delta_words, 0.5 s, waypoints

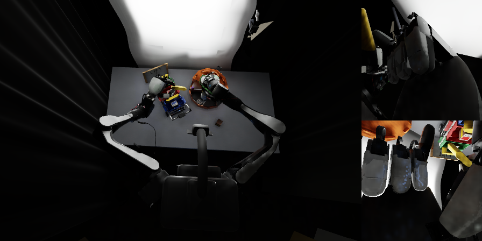R 144 946 467, -46 87 -18, -11 -26 -96, 53, tips 29 115 76, 32 37 83, 25 75 10, 40 75 -2, 55 74 -17. L -25 962 523, 99 11 -5, 11 -63 77, 16, tips 35 -94 68, 35 -51 70, 16 -73 11, 30 -72 -4, 44 -72 -18. Camera 1192, 1 95 31, 100 -2 0

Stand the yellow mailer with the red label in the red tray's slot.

R left 8 up 5 away 1 tipnear 1 ccw 1 tipright 2 open 7t500499500i500501500r500500500 L left 62 down 37 away 32 tipnear 31 ccw 25 tipright 12 close 16t500499500i500500500
